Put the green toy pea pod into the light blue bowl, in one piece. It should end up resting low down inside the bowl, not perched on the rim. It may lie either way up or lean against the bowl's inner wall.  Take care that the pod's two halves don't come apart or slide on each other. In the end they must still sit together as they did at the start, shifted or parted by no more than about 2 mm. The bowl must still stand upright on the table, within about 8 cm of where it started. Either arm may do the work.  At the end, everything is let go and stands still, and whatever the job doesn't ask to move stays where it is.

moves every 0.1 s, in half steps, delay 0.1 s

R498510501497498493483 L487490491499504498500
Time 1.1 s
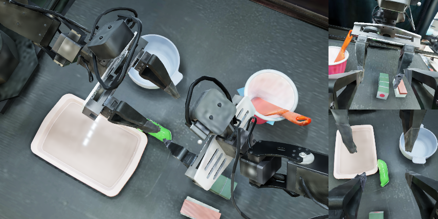C574 R500645282432559543556505583061 L499632283581526448548521585061

R495518503493496485483 L473480484497506495500
R489530505483498477491 L440456466496514486500
R482534504476500472500 L415440456494520483500
R480542509471500467500 L389430450493526477500
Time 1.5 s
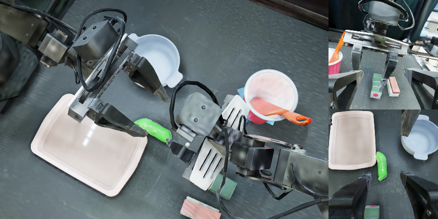C574 R500651282439570538552498586045 L492628280580522444552521582061

R481544511472498463500 L373430451491528476500
R482542513473496462500 L366436459490528474500
R482540513478496462500 L365446466489528476500
R482534513479494465500 L380458479488526479500
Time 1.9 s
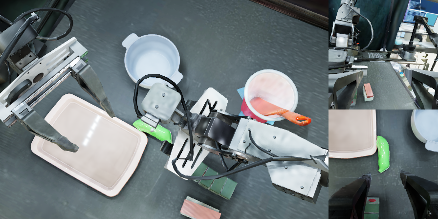C574 R498662282459588523548499587045 L470616272571507430568517571061

R484528512484494470500 L392470486489524481500
R487514510488498479500 L422482494491518486500
R490504511491500486500 L445490495494514492500
R492492511 L472496497498506496500
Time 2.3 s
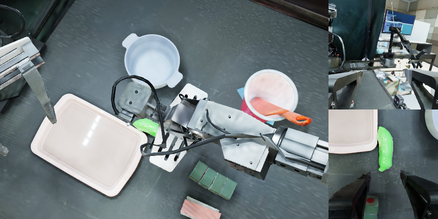C574 R497669283478597512545499589045 L451610270561494421579514560061

R492486511 L488498497
R494482511 L496502497
R493484510 L501504497
R492482511503502505500 L502504499
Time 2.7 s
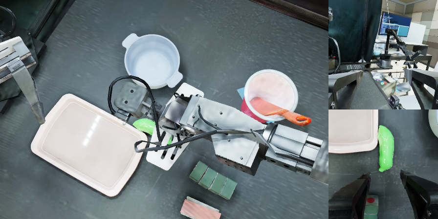C574 R496670283480597511545500589045 L449609269560493420580514559061

R493482510503502505500
R494484507 L502504499
R496486506
R497488504 L502504499
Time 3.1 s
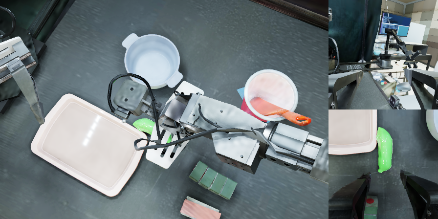C574 R496669284479597511545500589045 L449609269559493420580513558061

R497488504
R498490501
R498494501
R500496500
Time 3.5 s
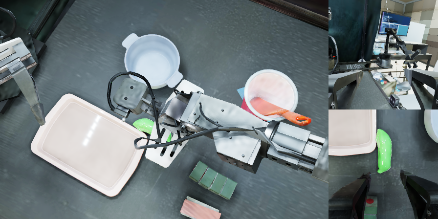C574 R496668284478597512545500589045 L449610269559493420580513558061

hold
hold
hold
hold
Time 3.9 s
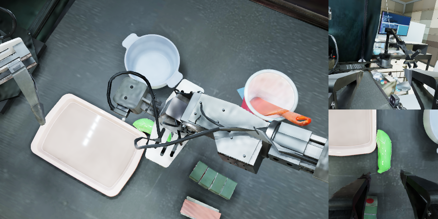C574 R496668284478597512545500589045 L449610269559493420580513558061

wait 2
R498514501499500498500
R495528503497500495500
R491542504497500493500
R493558503495500489500
R496560502495500489500
R496558500493500490500
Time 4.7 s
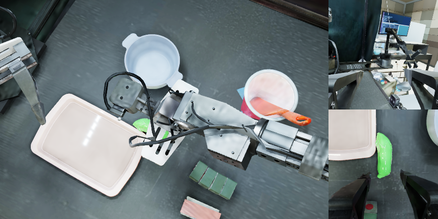C574 R494672285480597511545499589045 L449610269560493420580513558061

R496550500496498491500
R497546499496500491500
R500536500497500493500
R501530497496500495500
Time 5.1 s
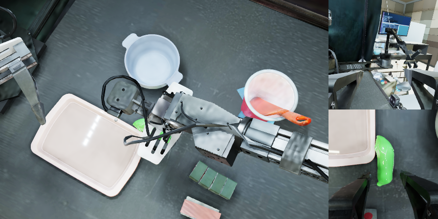C574 R493678286483598509545499589045 L449610269560493420580513558061

R501524497
R504520498
R504518498
R502518499
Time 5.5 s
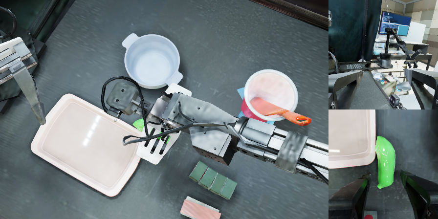C574 R493679286484598509545500589045 L449610269560493420580513558061

R504518498
R502512499
R502508499
hold
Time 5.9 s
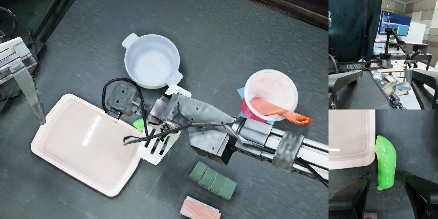C574 R493681285485599508545500589045 L449610269560493420580513558061

hold
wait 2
R500500500500500500494
R500500500500500500494
R500500500500500500488
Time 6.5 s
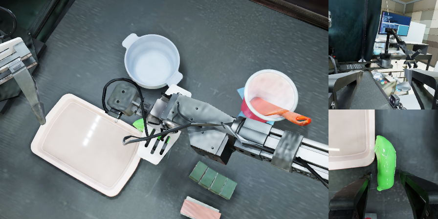C574 R493681285485599508545500589041 L449610269560493420580513558061

R500498500500500500488
R499500498500500500488
R500500500500500500488
R500500500500500500488
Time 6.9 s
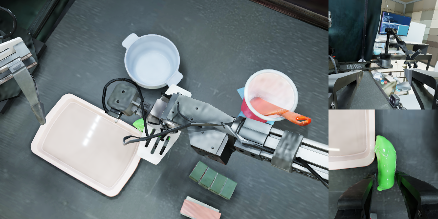C574 R493681285485599508545500589029 L449610269560493420580513558061

R500500500500500500494
R500498500500500500494
R504480500500500500494
R507460501500500500504
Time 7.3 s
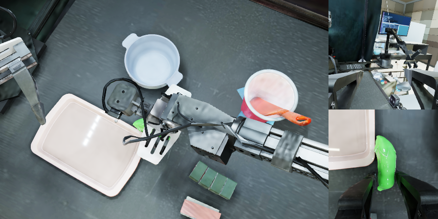C574 R493681285485599508545500589029 L449610269560493420580513558061

R506428522
R502398543503500501500
R498394580
R494406606
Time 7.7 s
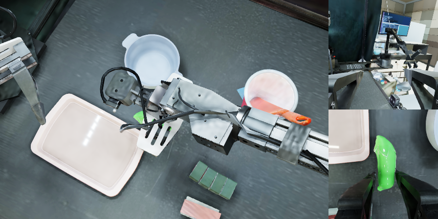C574 R494672290487599507545500590029 L449610269560493420580513558061

R493442618502502499500
R494476620
R494498606
R494508591
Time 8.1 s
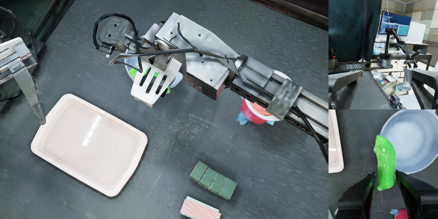C574 R492663311487599508545498589029 L449610269560493420580513558061

R496510563
R496506544
R494498520
R496494506
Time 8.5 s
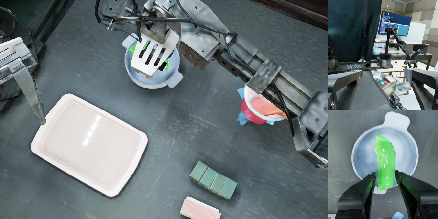C574 R492666322488599508546499589029 L449610269560493420580513558061

R497492499
R497490499
R497490499
R497490499
R496492497
R499494498
R497494499
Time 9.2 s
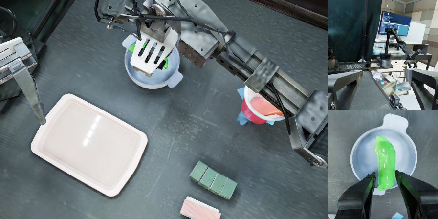C574 R492666323487599508545499589029 L449610269560493420580513558061

R497494499
R497496499
R497496499
R497496499
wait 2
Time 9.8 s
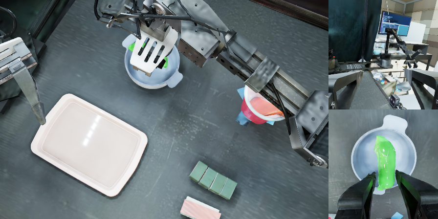C574 R492665323487599508545499589029 L449610269560493420580513558061

hold
R504514498497500499500
R506526499496500497500
R507542501495500498500
R506554499492500497500
R509558500492500497500
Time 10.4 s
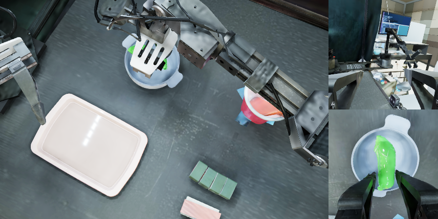C574 R491668323486599507545500589029 L449610269560494420580513558061

R511560504491502495500
R510554502491502495500
R510546502494502496500
R506530504
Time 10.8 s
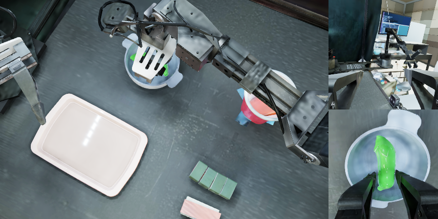C574 R492675322488599503545503589029 L449610269560494420580513558061

R506526504
R507522501
R509520500
R511520499
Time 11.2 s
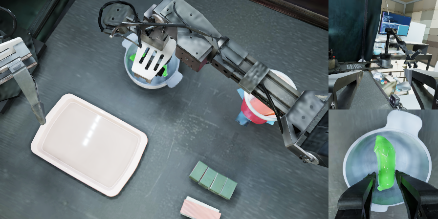C574 R491677323487599503545503589029 L449610269560494420580513558061

R509518500
R509516500
R508512503
R505510502
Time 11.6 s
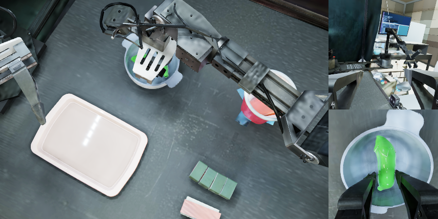C574 R492678323488599503545503589029 L449610269560494420580513558061

R502504499
hold
hold
R500500500497500499514
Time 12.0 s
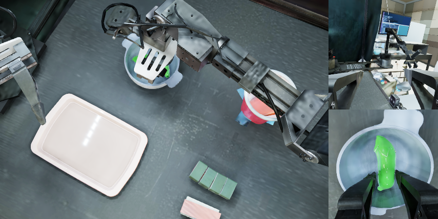C574 R493679323489599502545503589029 L449610269560494420580513558061

R502500499497500499509
R498494501
R497494504
R497494504
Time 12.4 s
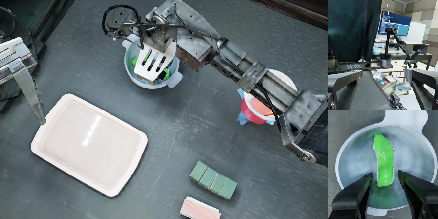C574 R493680322490599501545504589038 L449610269560494420580513558061

R498494501
R498482501503500501500
R498474501
R500450500504500505500
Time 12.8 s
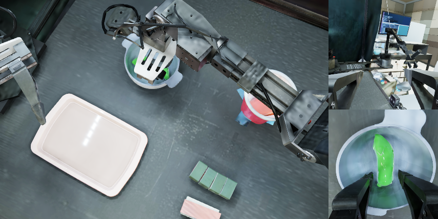C574 R493679322489599501545504589038 L449610269560494420580513558061

R498430501505500506500
R501414502506500508500
R503414501506500508500
R503422501506500508500
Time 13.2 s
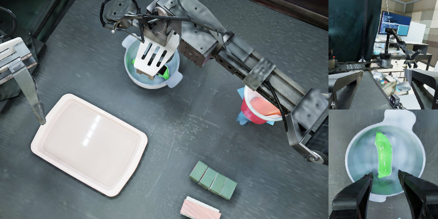C574 R493671323487599503545504589038 L449610269560494420580513558061

R504440498504500505500
R504464498
R501478497
R500480500
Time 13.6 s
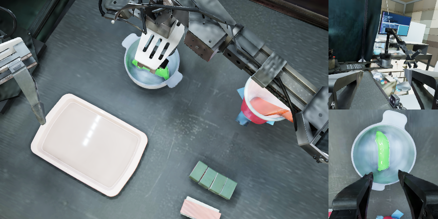C574 R493664323485599504545503589038 L449610269560494420580513558061

R501478502
R501482502
R498480501
R500488500
R500492500
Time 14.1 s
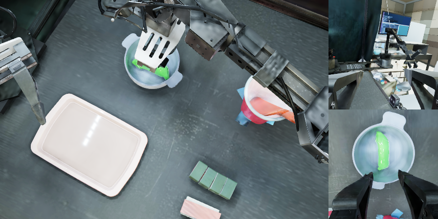C574 R493662323484599505545503589038 L449610269560494420580513558061

R500496500
hold
hold
hold
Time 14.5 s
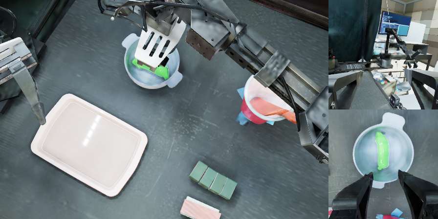C574 R493661323484599505545503589038 L449610269560494420580513558061

hold
hold
hold
hold
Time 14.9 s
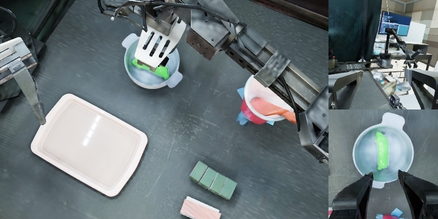C574 R493661323484599505545503589038 L449610269560494420580513558061

hold
hold
hold
hold
